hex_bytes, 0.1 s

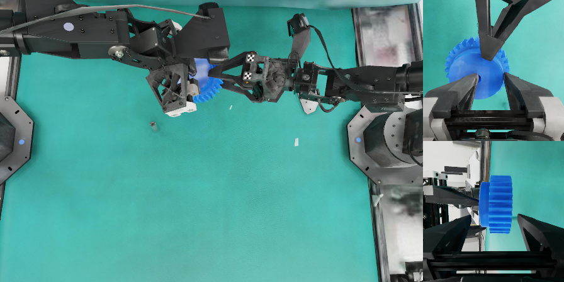R 47 530 224, -92 34 21, 36 93 8, 65. L -8 519 212, 45 89 8, 18 0 -98, 35. Camera 691, 5 98 18, 100 -5 0

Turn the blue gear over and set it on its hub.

804805825800800800000800800800800800800FFF
